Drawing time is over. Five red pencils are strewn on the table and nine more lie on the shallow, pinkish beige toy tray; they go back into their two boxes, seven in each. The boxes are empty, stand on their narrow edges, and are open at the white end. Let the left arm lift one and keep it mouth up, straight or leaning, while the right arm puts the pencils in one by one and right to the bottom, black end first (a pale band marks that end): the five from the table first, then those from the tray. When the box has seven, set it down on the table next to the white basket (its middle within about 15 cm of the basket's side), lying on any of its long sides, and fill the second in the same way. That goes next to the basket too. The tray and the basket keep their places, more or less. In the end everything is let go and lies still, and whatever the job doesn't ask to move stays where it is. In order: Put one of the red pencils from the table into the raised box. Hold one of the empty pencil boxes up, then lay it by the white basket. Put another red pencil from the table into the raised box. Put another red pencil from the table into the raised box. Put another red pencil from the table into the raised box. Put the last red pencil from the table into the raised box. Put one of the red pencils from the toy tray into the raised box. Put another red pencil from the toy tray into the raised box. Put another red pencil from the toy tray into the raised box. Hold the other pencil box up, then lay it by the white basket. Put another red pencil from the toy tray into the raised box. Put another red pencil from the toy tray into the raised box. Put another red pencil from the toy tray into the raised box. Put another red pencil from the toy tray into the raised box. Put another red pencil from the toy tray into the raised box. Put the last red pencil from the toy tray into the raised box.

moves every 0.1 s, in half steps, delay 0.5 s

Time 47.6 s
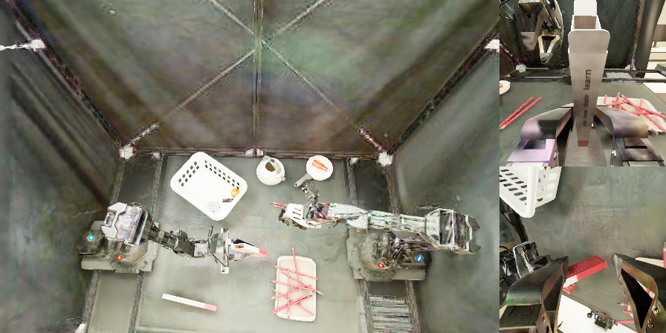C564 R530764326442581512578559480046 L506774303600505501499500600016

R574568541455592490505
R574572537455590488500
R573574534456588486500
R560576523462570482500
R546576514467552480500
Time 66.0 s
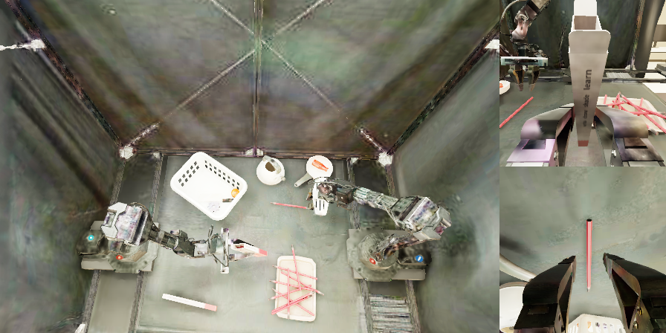C564 R561799354478597503486500401028 L506774303600505501499500600016

R509518493
R509520493
R509518493
R507518492
R507520492
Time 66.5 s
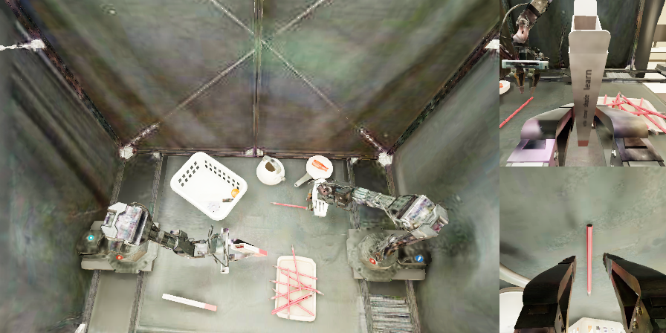C564 R561802354478597503486500401028 L506774303600505501499500600016

R507522492
R507522492
R507522492
R507522492
R510520491
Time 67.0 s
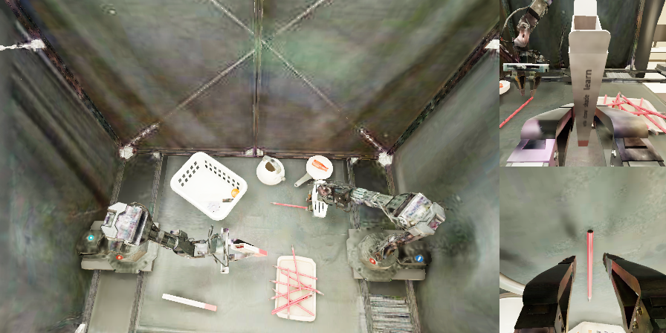C564 R561804354478597503486500401028 L506774303600505501499500600016

R510516491
R511516487
R513514488
R514516486
R500500500500500500500
